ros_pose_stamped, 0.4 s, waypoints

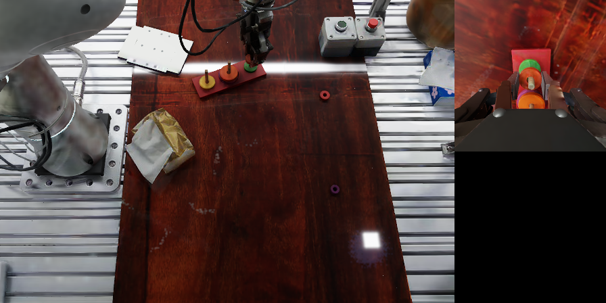R 415 219 58, -1 0 -100, 37 -93 0, 29. Camera 360 -353 847, -1 38 -93, 100 0 0
pose: {position: {x: 0.4148, y: 0.2187, z: 0.0579}, orientation: {x: -0.982, y: -0.187, z: 0.003, w: 0.002}}
gripper: {position: 0.0295}

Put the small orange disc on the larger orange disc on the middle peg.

pose: {position: {x: 0.4135, y: 0.2181, z: 0.0983}, orientation: {x: -0.982, y: -0.187, z: 0.000, w: 0.002}}
gripper: {position: 0.0000}
